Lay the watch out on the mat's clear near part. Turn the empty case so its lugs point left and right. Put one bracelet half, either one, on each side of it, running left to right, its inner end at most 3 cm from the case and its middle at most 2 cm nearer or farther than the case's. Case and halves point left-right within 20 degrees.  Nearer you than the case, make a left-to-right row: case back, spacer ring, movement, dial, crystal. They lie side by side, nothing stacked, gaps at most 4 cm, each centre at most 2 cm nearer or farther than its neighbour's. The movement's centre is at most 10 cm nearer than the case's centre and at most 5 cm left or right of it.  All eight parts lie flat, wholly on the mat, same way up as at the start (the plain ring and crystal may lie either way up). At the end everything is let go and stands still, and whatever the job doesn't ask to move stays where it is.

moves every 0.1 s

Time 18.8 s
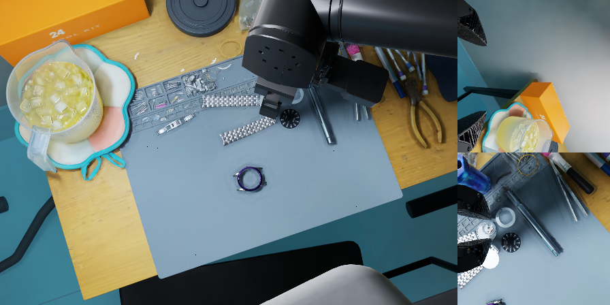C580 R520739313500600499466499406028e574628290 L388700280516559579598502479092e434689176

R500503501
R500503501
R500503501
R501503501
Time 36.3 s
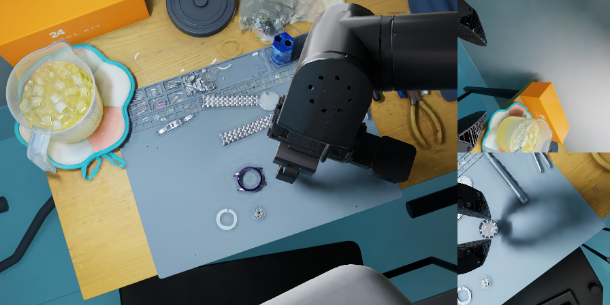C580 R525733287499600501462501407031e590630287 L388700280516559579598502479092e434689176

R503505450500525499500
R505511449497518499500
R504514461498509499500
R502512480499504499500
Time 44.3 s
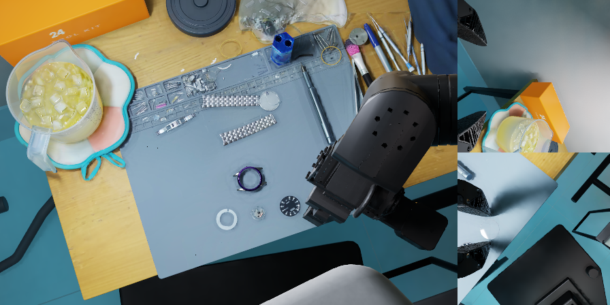C580 R538740273500600500449500414037e606640278 L388700280516559579598502479092e434689176

R500501498
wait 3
R500495499
R500489499
R487485513500486500494
R475485526501473500494
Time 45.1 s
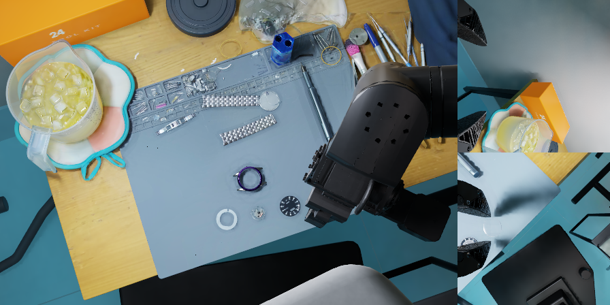C580 R536737274501600498462499408034e601639281 L388700280516559579598502479092e434689176

R461488540502470501492
R457492543501469501495
R454495545502469501494
R453497542501467501500e452460514
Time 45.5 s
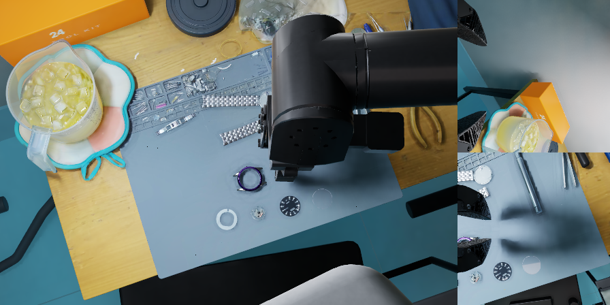C580 R520735289499600499501499400026e583636287 L388700280516559579598502479092e434689176

R459500539501464500500e454447512
R466500542502461498500e457448508
R486500530502473496500e472467504
R502499517503489496500e489485501
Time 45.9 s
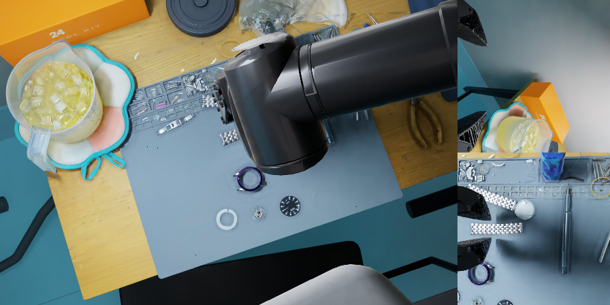C580 R509736300499600499538500407025e571623290 L388700280516559579598502479092e434689176

R504499506
hold
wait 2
R500501500
R500503499
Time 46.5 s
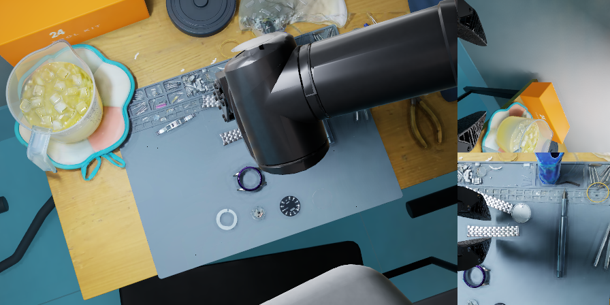C580 R509736301500600501539501408025e570622290 L388700280516559579598502479092e434689176

R500504497
R500505497
R500504497
R500504498
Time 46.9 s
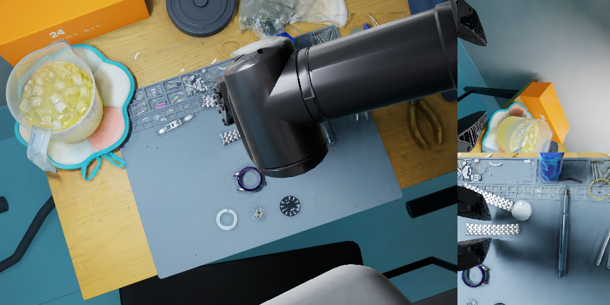C580 R509737300500600501539501408025e570624290 L388700280516559579598502479092e434689176

R500505499e502509499
R500506500e502511499
R500505499
R501504500
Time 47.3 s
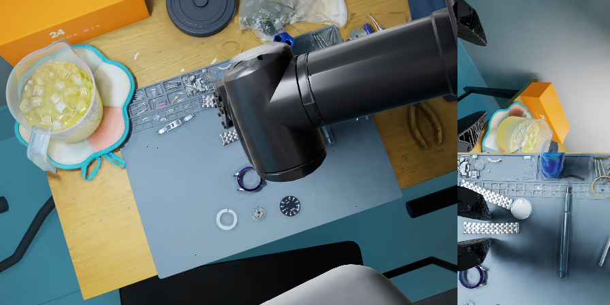C580 R509739299500600500539500408025e570626290 L388700280516559579598502479092e434689176

R500504501
R500504501
R500503501
R500500500
